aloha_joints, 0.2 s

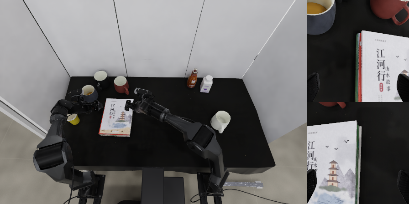R joints 52 116 -100 -14 48 64, 359 74 133, 45 29 -84, -4 -94 -34, 99. L joints 18 89 -59 -39 46 38, 370 319 127, 50 -31 -81, -4 -94 34, 99. Camera -117 3 970, 52 -2 -85, -2 -100 1
[0.319, 1.552, -1.033, -0.675, 0.802, 0.658, 1.00, 0.900, 2.031, -1.751, -0.247, 0.836, 1.123, 0.99]

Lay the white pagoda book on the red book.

done
